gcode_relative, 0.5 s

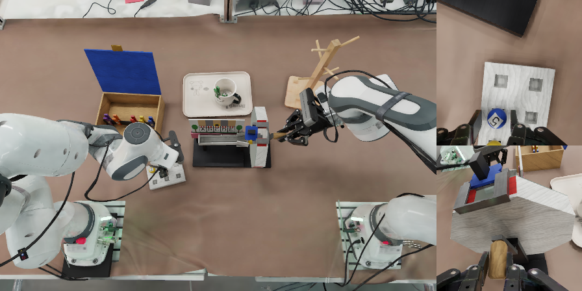R 281 -181 205, -12 67 -73, 98 -1 -18, 23. L 214 261 40, 0 0 -100, -93 -37 0, 37. Camera -43 27 1046, 32 1 -95, 0 -100 -1

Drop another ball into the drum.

T1 G91 G1 X0.0 Y0.0 Z0.0 A0.0 B0.0 C0.0 S0.3
T2 G91 G1 X-0.2 Y-0.1 Z-1.1 A0.1 B0.0 C-0.3 S33.8
